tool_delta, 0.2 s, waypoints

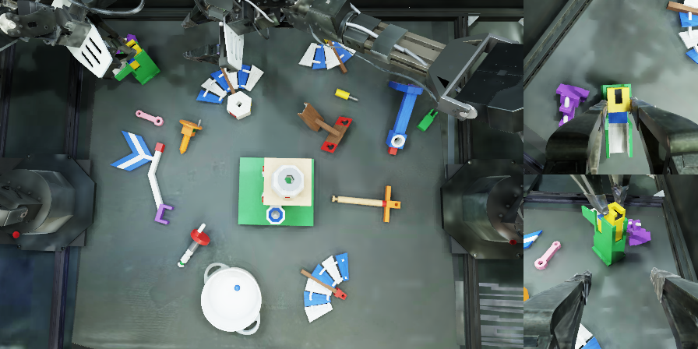R -151 581 314, -92 38 -2, -4 -4 100, 52. L -272 588 301, 40 87 30, 63 -2 -78, 20. Camera 694, -2 100 9, 100 2 0

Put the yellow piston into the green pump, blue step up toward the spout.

R500500500500500500501 L499501502500500500480
